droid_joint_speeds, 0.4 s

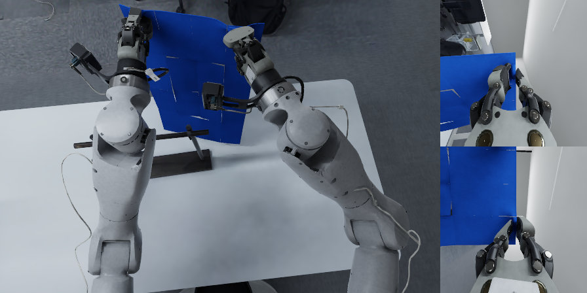R joints 2 -64 41 -86 -105 -37 29, 651 -74 650, 92 40 4, -5 2 100, 8. L joints 10 -90 -73 -72 -24 43 17, 722 119 650, 99 -12 8, -8 2 100, 8. Camera 248 1 1147, 33 -4 -94, -12 -99 0

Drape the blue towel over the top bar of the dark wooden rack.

[0.25, -0.37, -0.27, 0.45, -0.28, 0.37, -0.57, 1.00, 0.24, 0.31, -0.18, -0.58, 0.00, 0.07, 0.25, 1.00]
